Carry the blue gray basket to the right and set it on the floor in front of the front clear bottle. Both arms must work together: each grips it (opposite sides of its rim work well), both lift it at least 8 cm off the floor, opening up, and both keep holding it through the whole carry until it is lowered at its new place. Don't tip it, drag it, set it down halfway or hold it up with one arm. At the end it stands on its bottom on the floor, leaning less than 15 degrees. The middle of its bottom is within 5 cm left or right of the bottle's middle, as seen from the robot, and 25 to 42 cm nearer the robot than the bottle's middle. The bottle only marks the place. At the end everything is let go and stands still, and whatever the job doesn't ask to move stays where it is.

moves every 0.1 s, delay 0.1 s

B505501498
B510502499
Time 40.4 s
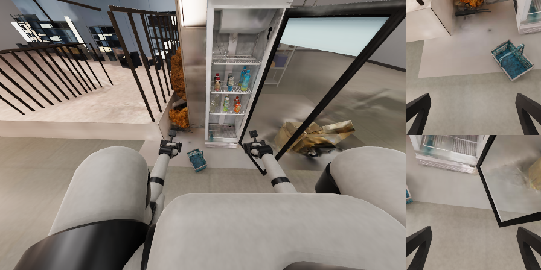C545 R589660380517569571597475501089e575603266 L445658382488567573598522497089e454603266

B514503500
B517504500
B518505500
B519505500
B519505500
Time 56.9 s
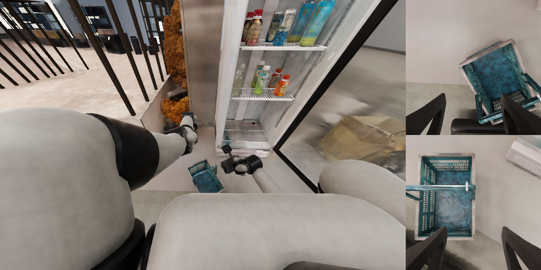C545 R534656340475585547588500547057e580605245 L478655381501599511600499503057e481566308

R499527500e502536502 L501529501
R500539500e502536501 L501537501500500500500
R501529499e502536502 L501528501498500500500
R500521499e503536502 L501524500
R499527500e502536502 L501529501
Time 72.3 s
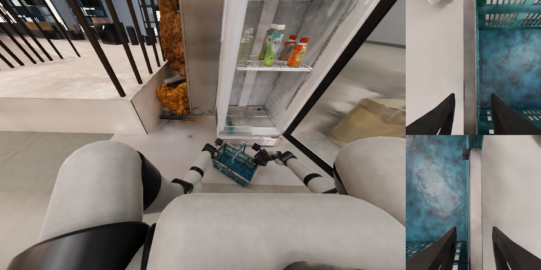C545 R590678362459585534563499578043e597587269 L524677372533585541578499438043e481599280

L499502499
L499502499
L499502499
R499489500500500500540 L499490499500500500540
R499478500500500500540 L500478499500500500540
R502462500500500500532 L501462501500500500532
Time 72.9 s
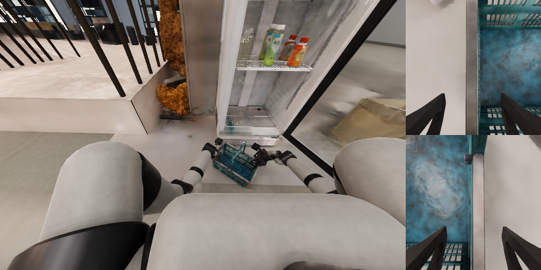C545 R588673362459584534562499578077e600586267 L524671373532585541579500438077e480599279

R505454498500500500512 L501456499500500499512
R504451498 L501452500
R506453497 L500454499
R505473498 L500474499
R503492498 L501490503
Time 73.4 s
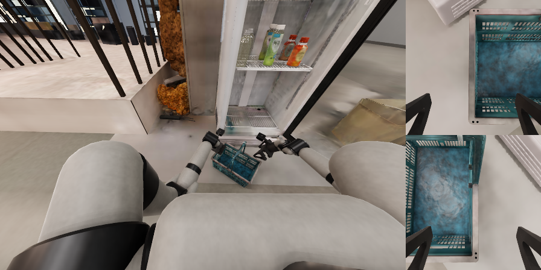C545 R589652363459584535562498578089e609578262 L524652372533585541579499439088e476600278

R501504496 L501502499
R499503497 L501503498
R499502498 L501502499
R499502498 L502502499
R499502499 L501502499
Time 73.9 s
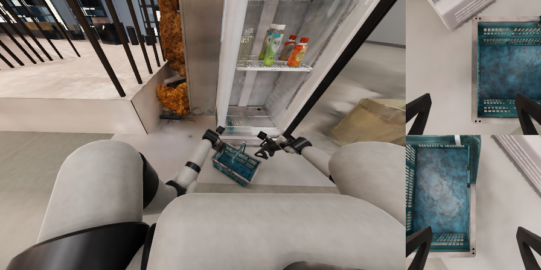C545 R590651362459584535562498578089e610577261 L524650373533585542579500439088e475600278

R500502499 L500502499
hold
hold
hold
hold
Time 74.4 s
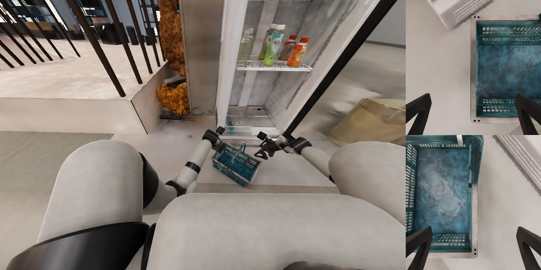C545 R589651362459584534562499578089e610577261 L524650372533585541579499439088e475600278

hold
hold
hold
hold
hold
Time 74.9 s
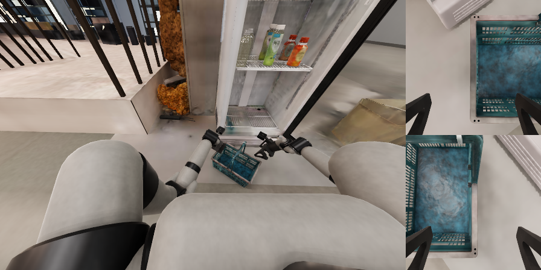C545 R589651362459584534562499578089e610577261 L524650372533585541579499438088e475600278

hold
hold
hold
hold
hold
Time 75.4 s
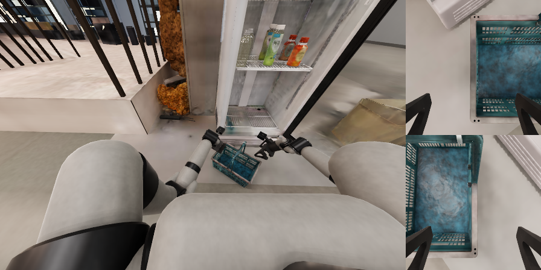C545 R589651362459584534562499578089e610577261 L524650372533585541579499438088e475600278

done
